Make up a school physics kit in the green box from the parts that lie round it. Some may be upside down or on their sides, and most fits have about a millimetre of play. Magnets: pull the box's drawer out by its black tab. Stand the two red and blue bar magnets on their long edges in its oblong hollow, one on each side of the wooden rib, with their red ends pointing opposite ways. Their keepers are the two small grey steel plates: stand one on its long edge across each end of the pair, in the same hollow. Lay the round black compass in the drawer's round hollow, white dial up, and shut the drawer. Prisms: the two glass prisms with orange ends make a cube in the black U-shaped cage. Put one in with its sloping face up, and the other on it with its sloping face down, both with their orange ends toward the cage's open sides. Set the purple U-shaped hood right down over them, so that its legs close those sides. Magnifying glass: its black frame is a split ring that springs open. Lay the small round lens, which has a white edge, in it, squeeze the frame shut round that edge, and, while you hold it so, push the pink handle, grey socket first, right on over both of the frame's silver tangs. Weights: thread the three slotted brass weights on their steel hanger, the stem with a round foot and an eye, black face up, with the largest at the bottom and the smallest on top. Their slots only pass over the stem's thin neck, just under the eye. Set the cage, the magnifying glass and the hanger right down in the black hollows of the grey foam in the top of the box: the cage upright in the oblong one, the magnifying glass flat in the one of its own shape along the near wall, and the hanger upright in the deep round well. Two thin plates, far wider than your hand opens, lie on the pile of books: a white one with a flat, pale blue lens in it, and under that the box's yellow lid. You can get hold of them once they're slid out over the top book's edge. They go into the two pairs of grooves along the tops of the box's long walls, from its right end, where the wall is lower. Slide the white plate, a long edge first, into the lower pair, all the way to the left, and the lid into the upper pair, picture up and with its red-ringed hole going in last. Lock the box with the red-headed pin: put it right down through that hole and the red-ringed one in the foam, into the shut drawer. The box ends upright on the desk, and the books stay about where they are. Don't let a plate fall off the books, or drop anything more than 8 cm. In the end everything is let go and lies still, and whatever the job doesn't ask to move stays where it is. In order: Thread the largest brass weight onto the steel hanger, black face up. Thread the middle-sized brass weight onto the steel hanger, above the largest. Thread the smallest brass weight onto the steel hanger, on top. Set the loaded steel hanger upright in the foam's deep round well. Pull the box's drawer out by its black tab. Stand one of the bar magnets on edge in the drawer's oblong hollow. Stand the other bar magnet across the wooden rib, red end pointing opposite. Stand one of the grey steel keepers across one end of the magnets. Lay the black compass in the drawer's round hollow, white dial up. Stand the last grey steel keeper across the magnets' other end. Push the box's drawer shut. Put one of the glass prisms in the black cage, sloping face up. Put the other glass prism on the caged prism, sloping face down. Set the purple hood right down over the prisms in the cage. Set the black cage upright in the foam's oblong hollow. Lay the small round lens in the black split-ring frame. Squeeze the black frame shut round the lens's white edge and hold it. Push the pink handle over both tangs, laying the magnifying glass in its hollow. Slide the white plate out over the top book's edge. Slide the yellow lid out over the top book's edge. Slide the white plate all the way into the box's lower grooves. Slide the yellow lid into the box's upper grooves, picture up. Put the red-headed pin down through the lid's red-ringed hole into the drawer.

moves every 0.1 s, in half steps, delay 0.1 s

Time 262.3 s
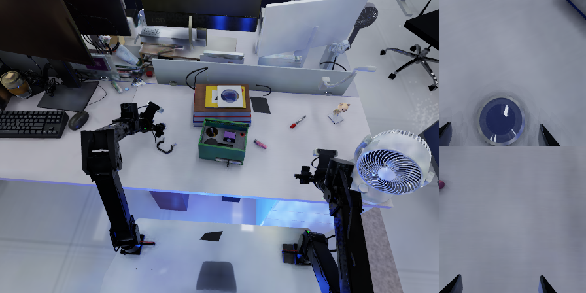C558 R594690345506571570600500492054 L440721416538571559584500445063

R508500496
hold
hold
R494500504
R496500504
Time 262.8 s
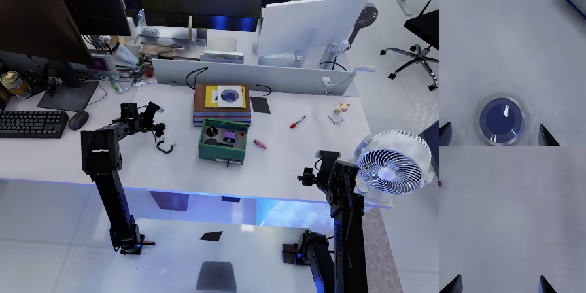C558 R595690344506571570600499492054 L440721416538571559584500445063

R496500504
hold
hold
hold
hold
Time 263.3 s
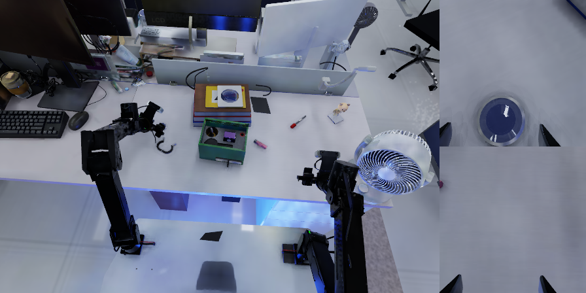C558 R595690345505570571600500493054 L440721416538571559584500445063

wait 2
L504508504
L506516506
L506520508500502498500
L504520508
L504516508
L505514510
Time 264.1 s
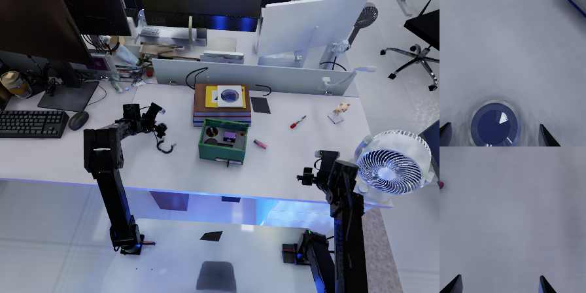C558 R595690345505570571600499493054 L442723417539571558583500444063

L504516508
L502518508
L500514506
L498508504
L498504504
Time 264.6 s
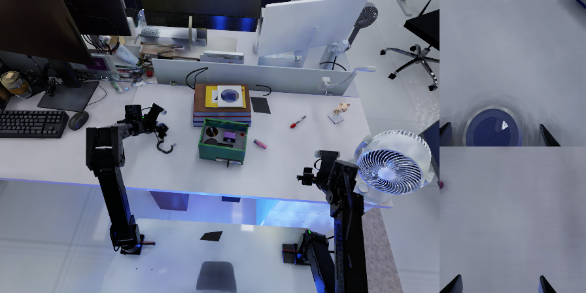C558 R595690345505570571600499493054 L443726418540571558583500444063

L498504502
L498504500
L498502500500500502472
L500502500500500502472
L500504498500500500484
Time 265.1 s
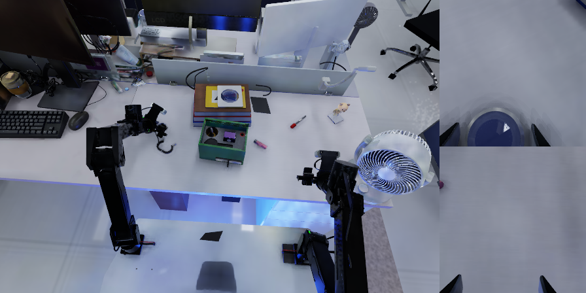C558 R595690345505570571600499493054 L443726419540571558583500444047

L498502500500500500493
L500502500500500500493
L502502498498500500493
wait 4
L503478486
L505452476500498500490
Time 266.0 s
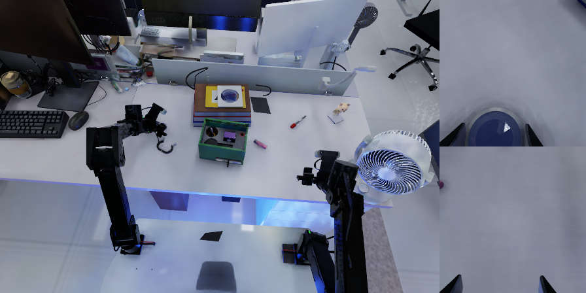C558 R595690345505570571600499493054 L443726419539571558583500444043

L513456451502496500490
L521472439504494500490
L519490443
L515488451504494498490
L514484459508494498490
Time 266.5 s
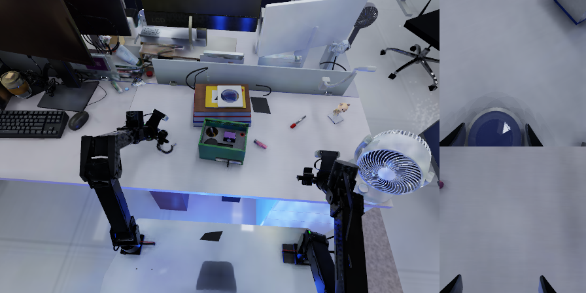C558 R595690345505570571600499493054 L447722405537573557584499446043

L512486465508496500490
L511486473506496500490
L507486482506498500490
L505492486506498500490
L505496490
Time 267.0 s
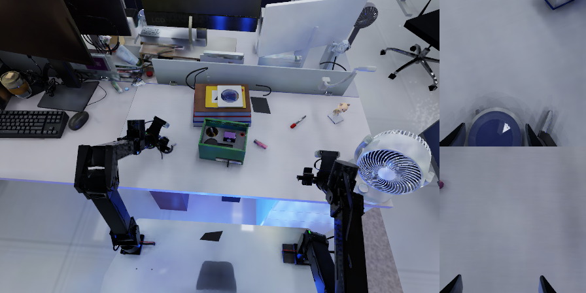C558 R595690345505570571600499493054 L449721396536572559586500449043

L506496492
L504494494
L504496494
L504496494506498498490
L504494496
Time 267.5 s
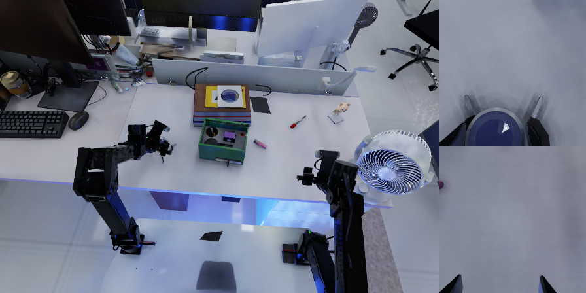C558 R595690345505570571600499493054 L449723392535572560586500450043

L502490502
L502490506
L500490506
L500490506
L500490506
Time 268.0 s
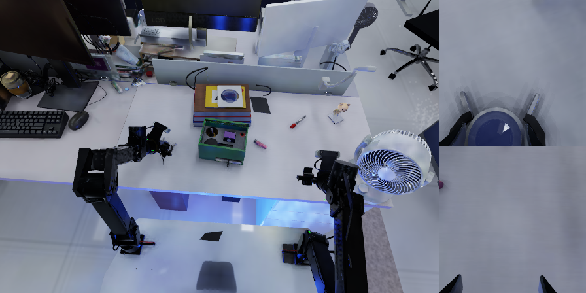C558 R595690345505570571600499493054 L450723392535572560587500450043

L502490506
L502492504
L500496502
hold
hold
hold
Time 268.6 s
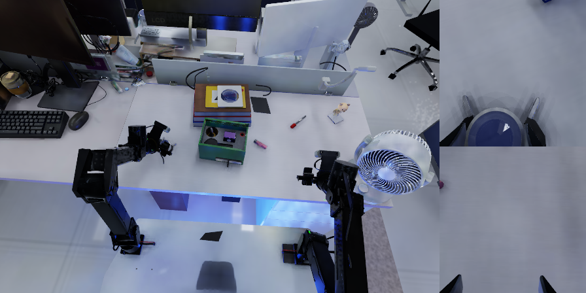C558 R595690345505570571600499493054 L450722393535571562587500450043

L502504498
L502508498498500500490
L500510498
L500512498
L500512498
L500508498
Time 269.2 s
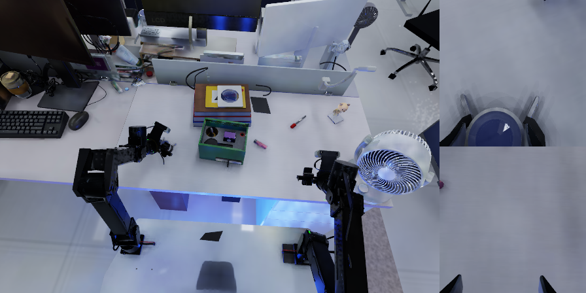C558 R595690345505570571600499493054 L450723392535571561587500450043

L500510500
L500516500
L500518500
L500518500
L498514498
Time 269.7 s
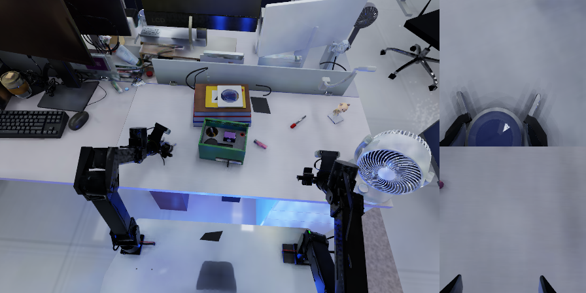C558 R595690345505570571600499493054 L450725392535571561587500450042

L496512496
L498508496
L500506498
L500508496
L500508496
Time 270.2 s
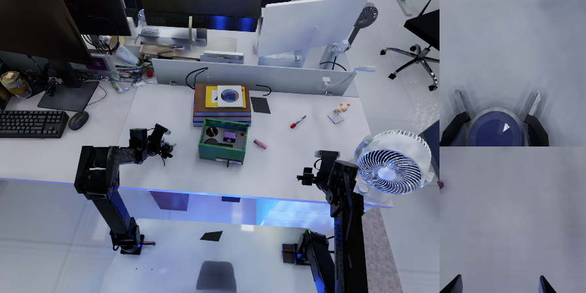C558 R595690345505570571600499493054 L450726392535570562587500450042

L500508496
L500506496
L500506496
L500500500500500500490
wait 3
L500500500500500500514
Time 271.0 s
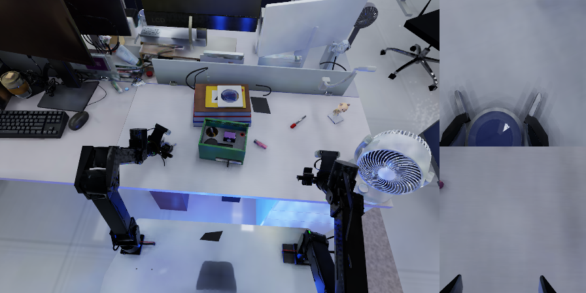C558 R595690345505570571600499493054 L450726392535570562587500450042

L500500500500500500506
hold
hold
hold
hold
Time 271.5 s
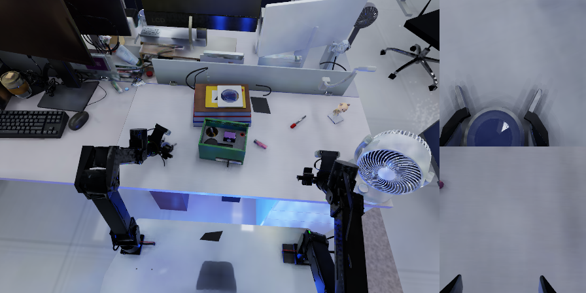C558 R595690345505570571600499493054 L450726392536570562587500450048

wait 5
L498474498502500498500
L498452494504500498500
L493460488514500493540
L493484482517502489540
L491498482517502489525
L498490496516502493506
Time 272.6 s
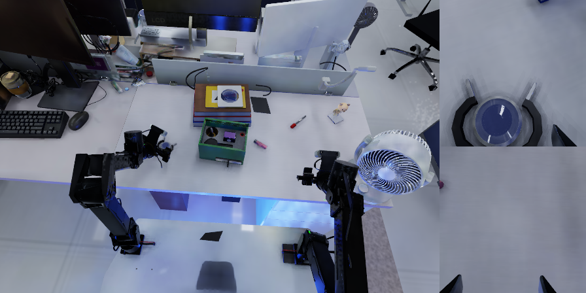C558 R595690345505570571600499493054 L448722388538565566587500450084

L498486500516500493500
L498490496516500491500
L496494492516500491500
L496492492518502493500
L496492494516502493500
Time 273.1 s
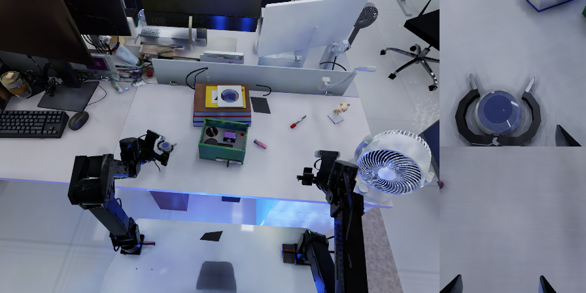C558 R595690345505570571600499493054 L447721386541556572587500451087

L500494498510502495500
L502494502506502498500
L502496502
hold
hold
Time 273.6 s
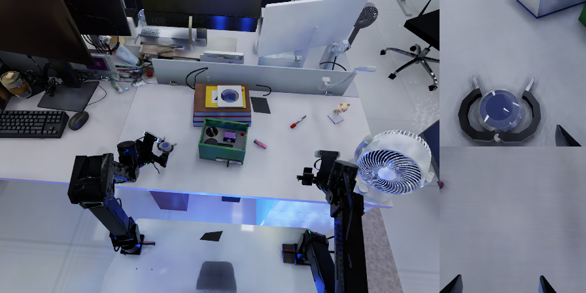C558 R595690345505570571600499493054 L446720386542551575587501450087

L507512512
L511524521500504498500
L509518520
L509512518
L509514518
L509512514
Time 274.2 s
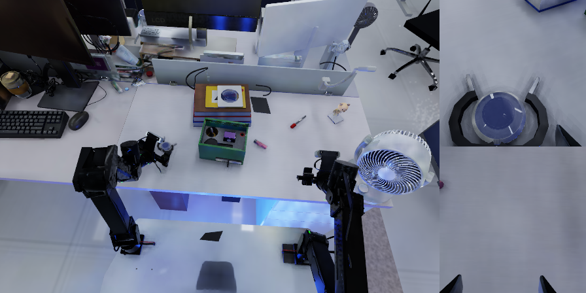C558 R595690345505570571600499493054 L448726389544552574586500449087

L503504510
L500500506
L498500504502498500493
L498500502502498500493
hold
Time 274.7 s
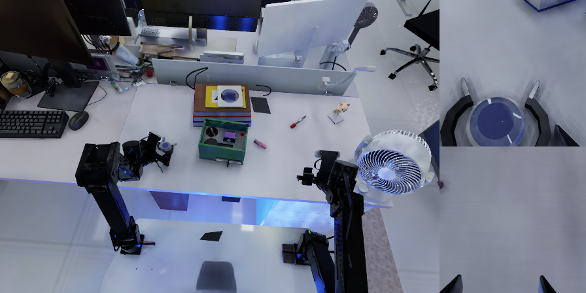C558 R595690345505570571600499493054 L449727390544550574586500449083

hold
hold
hold
L502500504500500500493
L504500508500500500493
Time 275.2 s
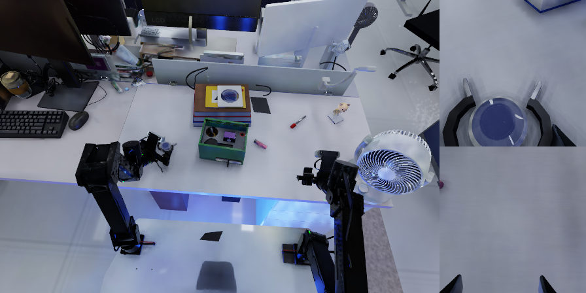C558 R595690345505570571600499493054 L448727390544550575586500449079

L507500512500500500490
L505500512500500500493
L505500510498500500490
L504500508498500500492
L504500508498500500489
